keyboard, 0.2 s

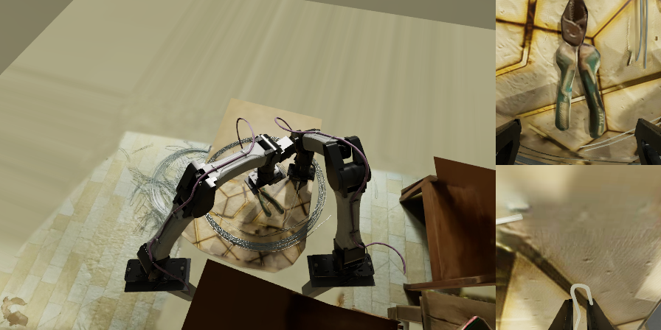R 185 965 490, -6 96 -28, 97 -1 -26, 9. L 48 886 453, 0 100 -1, 86 0 52, 81. Camera 983, -1 85 52, 100 2 0

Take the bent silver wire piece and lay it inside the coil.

R> w2 i1 x9 L> f1
